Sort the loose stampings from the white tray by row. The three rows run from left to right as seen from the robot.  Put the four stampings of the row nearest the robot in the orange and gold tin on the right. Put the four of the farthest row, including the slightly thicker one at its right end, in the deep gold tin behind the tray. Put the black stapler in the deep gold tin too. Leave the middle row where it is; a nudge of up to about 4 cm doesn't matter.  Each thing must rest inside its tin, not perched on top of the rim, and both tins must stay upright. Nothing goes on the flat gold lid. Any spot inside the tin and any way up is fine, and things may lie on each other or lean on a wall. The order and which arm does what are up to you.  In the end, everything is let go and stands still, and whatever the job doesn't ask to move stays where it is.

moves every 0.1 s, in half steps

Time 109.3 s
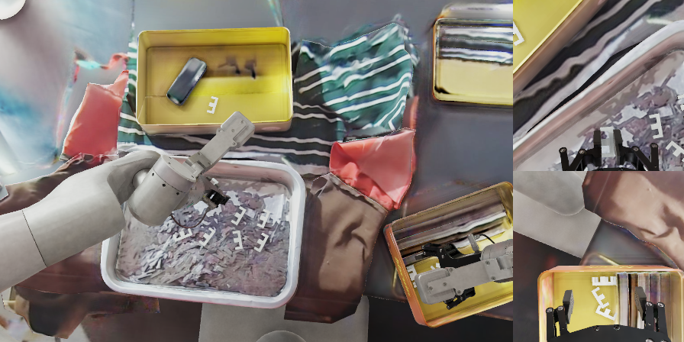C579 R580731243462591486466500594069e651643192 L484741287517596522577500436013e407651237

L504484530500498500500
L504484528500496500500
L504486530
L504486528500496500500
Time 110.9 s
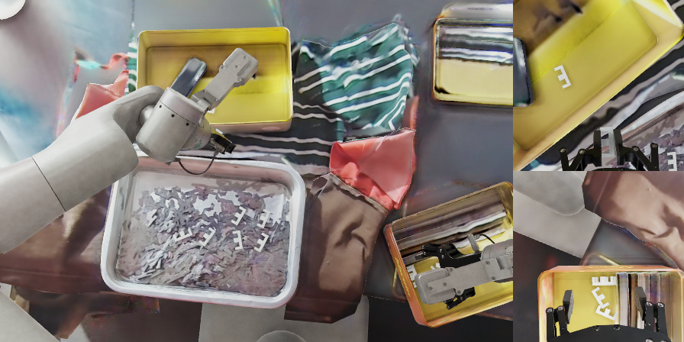C579 R580731243462591486466500594069e651643192 L486732309515596522582500443013e415647249

L504492532
L504494530e515482517
L504494530502496500500e517480517
L502496532
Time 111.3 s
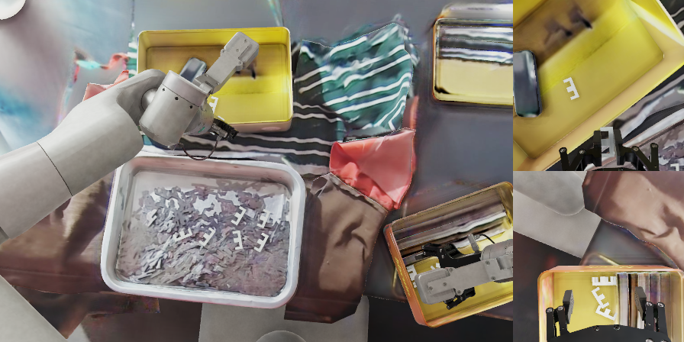C579 R580731243462591486466500594069e651643192 L487730314515596523583500445013e418645252

L504500530
L504502528498498500500
L504504528498496500500
L504506530
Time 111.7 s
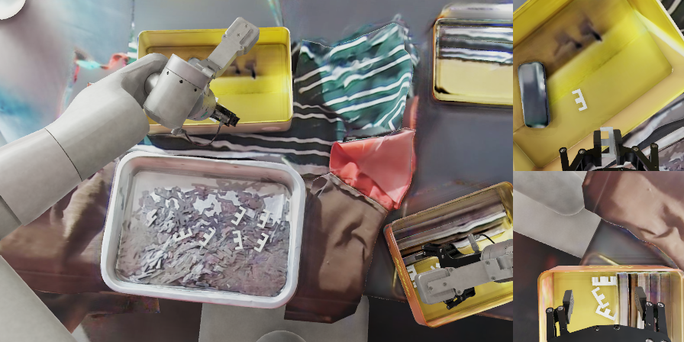C579 R580731243462591486466500594069e651643192 L487731320514596523584501446013e422645255

L504508528500496500500e521490517
L504510526e521488517
L502512526
L502516524500496500500
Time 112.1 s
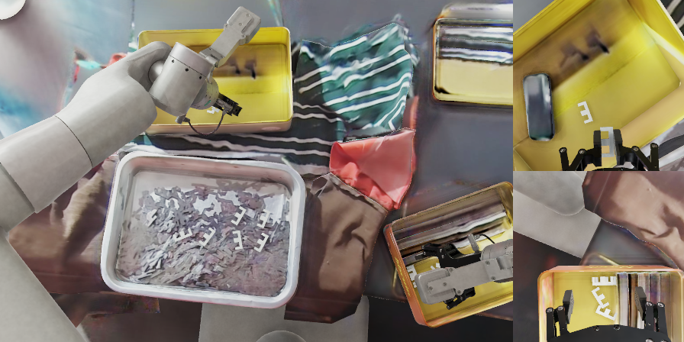C579 R580731243462591486466500594069e651643192 L488733326514596524585501448013e425644258

L501520522
L503524518
L503526516500496500500
L501528514
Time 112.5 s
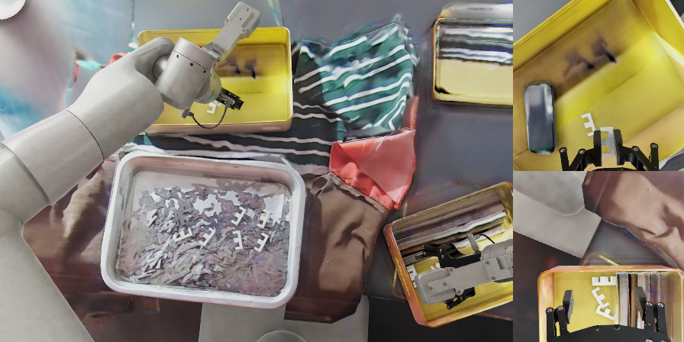C579 R580731243462591486466500594069e651643192 L488736329514596524586500450013e428646260

L501530512498496500500e519502513
L501530510e519502511
L501526510500498502500
L500516506
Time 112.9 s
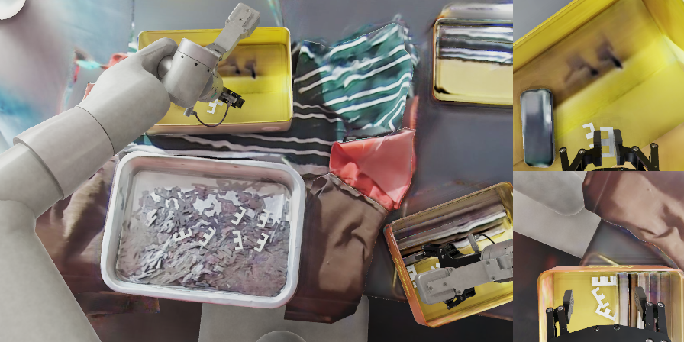C579 R580731243462591486466500594069e651643192 L489742331513596524588500452013e432647262

L500518502500498500500
L498520504
L500520502
L500518502500498500500
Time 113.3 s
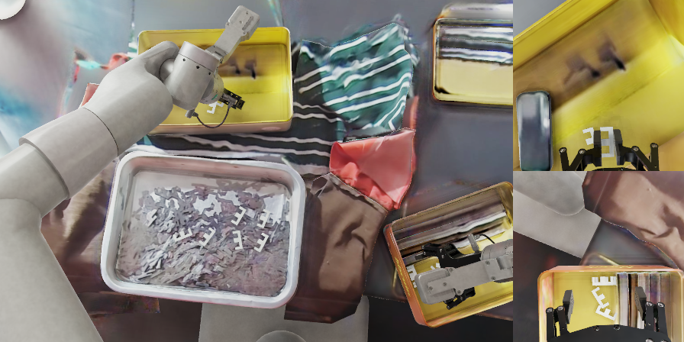C579 R580731243462591486466500594069e651643192 L489745332513596525588500452013e433649262

L500520502
L500520502498498500500
L500514502
L500512502
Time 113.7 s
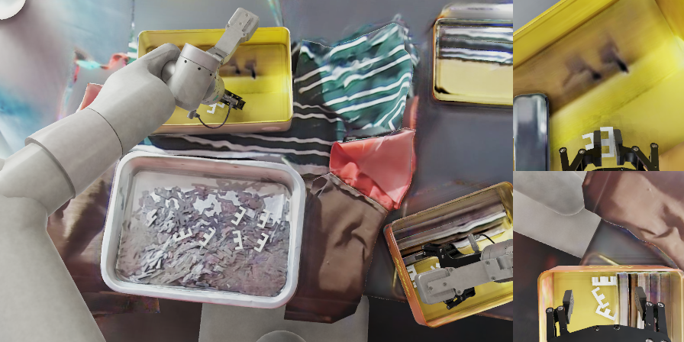C579 R580731243462591486466500594069e651643192 L489748333513596524588500453013e434650263

L500514500500498500500
L500512500
L500506500500498500510
L500502500500500500510
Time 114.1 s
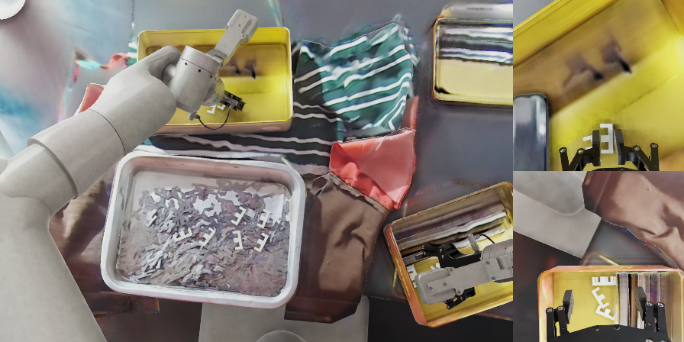C579 R580731243462591486466500594069e651643192 L488750333513596525589500454019e434651263

L502492500500500500507
L502484500
L500476500
L500472500
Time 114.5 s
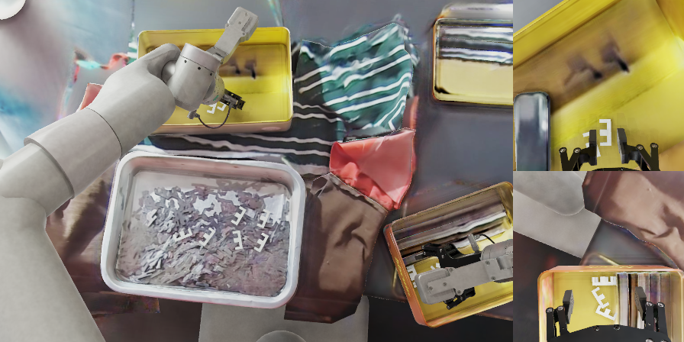C579 R580731243462591486466500594069e651643192 L488747332512596525589500454023e433650263

L502480502
L502492502
hold
hold
L502494498
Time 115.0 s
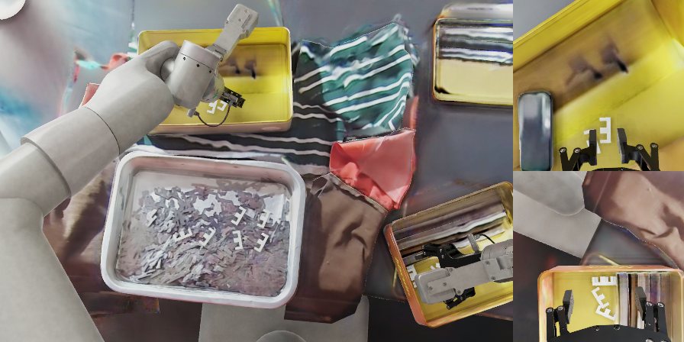C579 R580731243462591486466500594069e651643192 L489745333512596525589500454023e433649262

L502488496
L502480494
L501474492
L501472490
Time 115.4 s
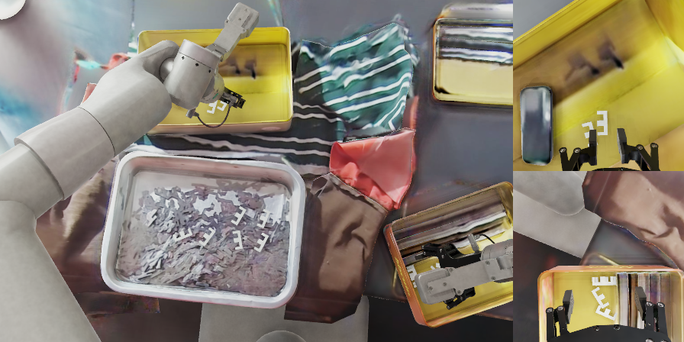C579 R580731243462591486466500594069e651643192 L489741331512596525589500454023e431647262

L501472488
L501474486500502500500
L503474486
L503476484
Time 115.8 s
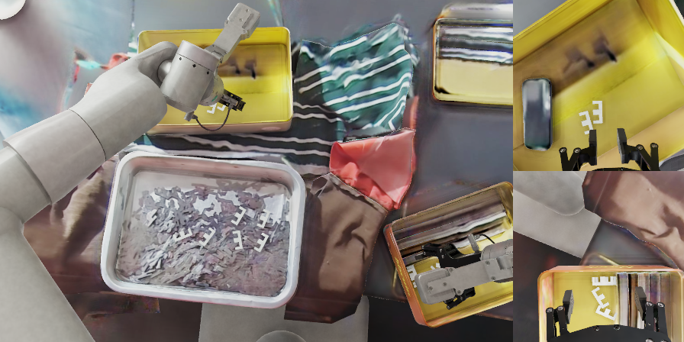C579 R580731243462591486466500594069e651643192 L489736328512596525589500454023e428644260

L503478484
L503480480
L503482478
L505484478
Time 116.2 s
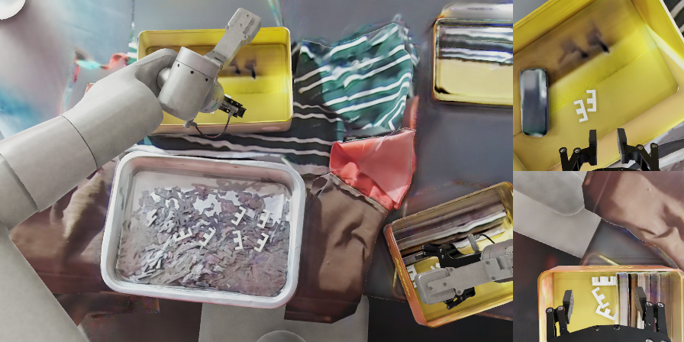C579 R580731243462591486466500594069e651643192 L489733324512596524589500454023e426643258

L505486478500502500500
L504490476
L502492474
L502494472
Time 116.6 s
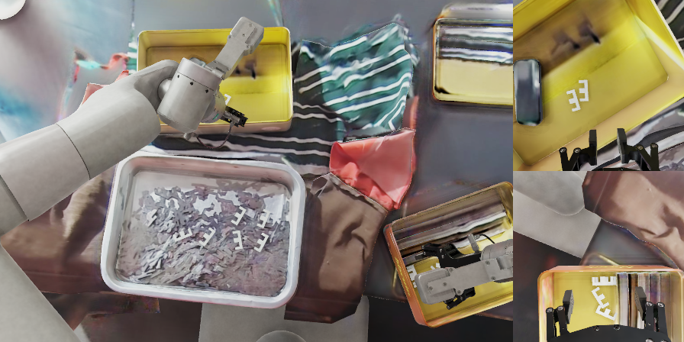C579 R580731243462591486466500594069e651643192 L490731318512596524588500453023e423641256

L502498472
L502500472
L502502472500502500500
L502504472
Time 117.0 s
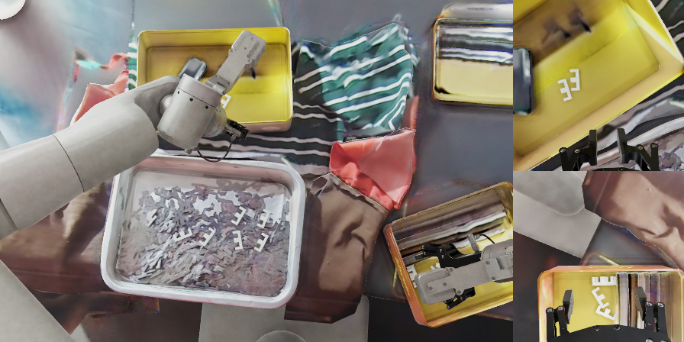C579 R580731243462591486466500594069e651643192 L491730313513596524588501452023e421641254

L502504472
L502506470
L502506470
L502508470
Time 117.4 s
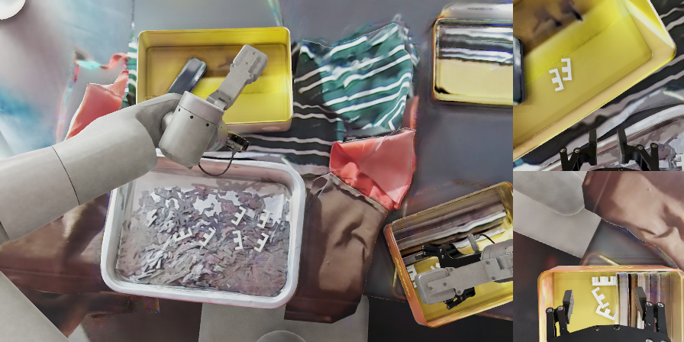C579 R580731243462591486466500594069e651643192 L491731307513596525588501452023e419641253

L502510470
L502510470498502500500
L502510470
L500510472e487516489
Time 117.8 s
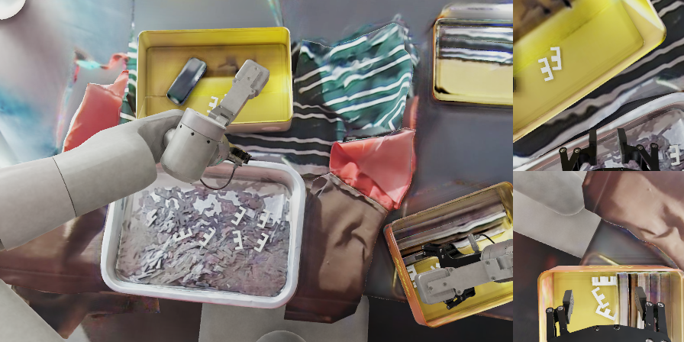C579 R580731243462591486466500594069e651643192 L492733302513596524587501451023e418642251

L500512472e487518487
L504510472
L504508472500502498500
L504510472
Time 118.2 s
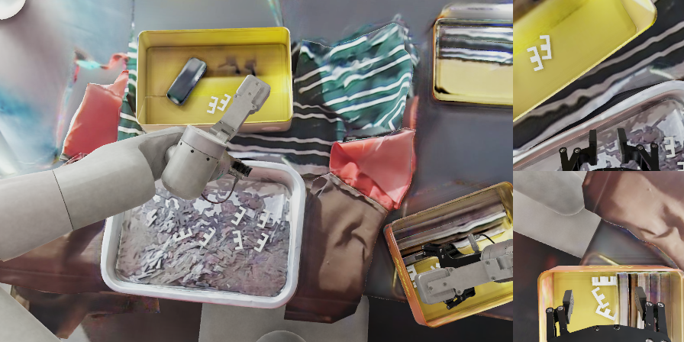C579 R580731243462591486466500594069e651643192 L493734296514596524587500451023e416645249

L502512470
L502512470
L500512472
L500514472
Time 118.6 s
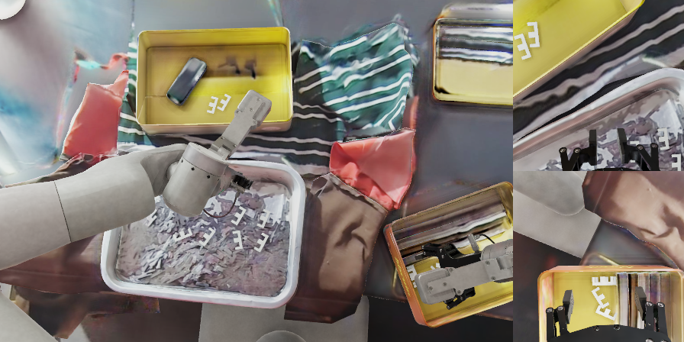C579 R580731243462591486466500594069e651643192 L493736291514596524587500451023e415645248

L500514472
L502512470
L502512470500502500500
L502514470e493518490
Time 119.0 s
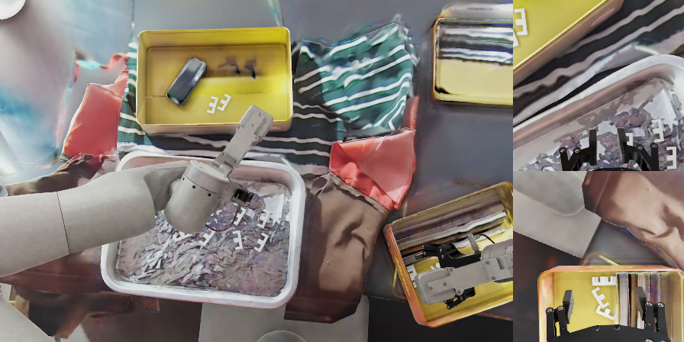C579 R580731243462591486466500594069e651643192 L493738285514596525587500450023e414647247

L500514472e496520492
L503508482
L503506486
L503506484
